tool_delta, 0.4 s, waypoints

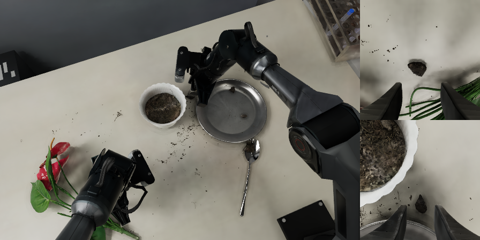R 35 682 383, -37 93 6, 10 -2 99, 29. L -171 696 90, -27 96 -9, 48 5 -88, 41. Camera 749, 0 92 38, 100 0 0

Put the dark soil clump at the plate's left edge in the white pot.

R485501548507498498501 L500500500500500500501
